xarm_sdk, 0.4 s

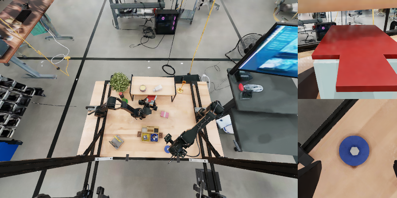R -282 -159 99, -23 25 -94, 72 69 0, 79. L 136 2 78, 92 -37 -14, -37 -93 1, 70. Camera -302 11 1037, 42 1 -91, 1 -100 0
right.set_servo_cartesian([-281.6, -159.0, 99.2, 179.7, -19.9, 134.1])
right.set_gripper_position(845)
left.set_servo_cartesian([136.2, 1.9, 78.3, 177.3, -81.9, -18.9])
left.set_gripper_position(746)

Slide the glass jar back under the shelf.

right.set_servo_cartesian([-281.5, -159.0, 99.2, 179.7, -19.9, 134.1])
right.set_gripper_position(848)
left.set_servo_cartesian([150.1, -3.4, 78.5, 176.3, -81.9, -16.5])
left.set_gripper_position(634)
